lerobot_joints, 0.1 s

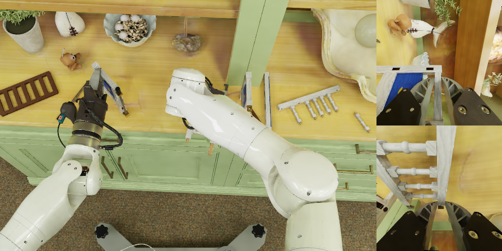R joints -20 -78 5 -60 -56 -19 68, 638 -63 45, 50 -15 -85, 24 97 -3, 14. L joints 73 -45 -45 -94 -142 -28 -14, 624 208 153, 100 -9 -1, 1 0 100, 12. Camera 85 -26 1048, 40 0 -92, 0 -100 0
{"right_j1.pos": -20.4, "right_j2.pos": -77.7, "right_j3.pos": 5.5, "right_j4.pos": -60.0, "right_j5.pos": -55.9, "right_j6.pos": -19.2, "right_j7.pos": 68.2, "right_grip.pos": 18, "left_j1.pos": 72.6, "left_j2.pos": -44.9, "left_j3.pos": -44.6, "left_j4.pos": -93.9, "left_j5.pos": -142.1, "left_j6.pos": -27.7, "left_j7.pos": -13.9, "left_grip.pos": 15}

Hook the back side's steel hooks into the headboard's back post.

{"right_j1.pos": -18.4, "right_j2.pos": -72.8, "right_j3.pos": 2.3, "right_j4.pos": -75.2, "right_j5.pos": -60.2, "right_j6.pos": -18.3, "right_j7.pos": 74.3, "right_grip.pos": 0, "left_j1.pos": 70.9, "left_j2.pos": -41.6, "left_j3.pos": -44.0, "left_j4.pos": -93.1, "left_j5.pos": -142.8, "left_j6.pos": -15.3, "left_j7.pos": -14.5, "left_grip.pos": 0}
